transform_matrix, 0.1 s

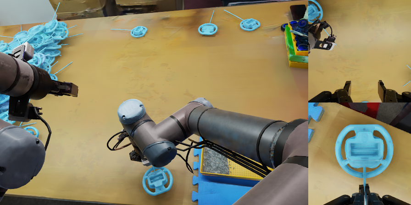R 348 174 45, -1 0 -100, -40 92 0, 4. L 385 362 397, 52 1 -85, 7 100 6, 51. Camera 4 -14 839, 60 20 -77, 12 -98 -16
right matrix: -0.919 -0.395 -0.011 0.348 -0.395 0.919 -0.004 0.174 0.011 0.001 -1.000 0.045; gripper: 0.004
left matrix: -0.852 0.065 0.520 0.385 0.085 0.996 0.014 0.362 -0.517 0.056 -0.854 0.397; gripper: 0.051

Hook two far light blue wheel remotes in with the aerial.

right matrix: -0.980 -0.181 -0.086 0.407 -0.184 0.983 0.018 0.161 0.081 0.034 -0.996 0.114; gripper: 0.000
left matrix: -0.674 0.318 0.667 0.404 0.385 0.921 -0.051 0.334 -0.631 0.223 -0.743 0.368; gripper: 0.052
